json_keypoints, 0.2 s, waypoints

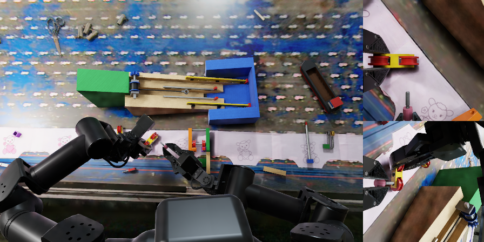R 300 121 67, 56 66 -51, 76 -65 -1, 12. L 320 215 21, 17 -15 -97, -66 -75 0, 23. Camera 153 -7 1102, 24 7 -97, 1 -100 -7
{"right": {"points": [233.4, 42.0, 127.9, 288.3, 131.3, 67.3, 312.7, 110.4, 67.2]}, "left": {"points": [299.1, 233.0, 137.8, 305.4, 198.7, 21.1, 333.7, 230.6, 21.0]}}

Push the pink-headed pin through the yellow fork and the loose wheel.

{"right": {"points": [241.3, 49.4, 106.5, 301.2, 134.8, 46.3, 316.3, 121.8, 46.3]}, "left": {"points": [299.7, 233.3, 137.5, 309.4, 204.6, 20.5, 328.4, 226.0, 20.3]}}
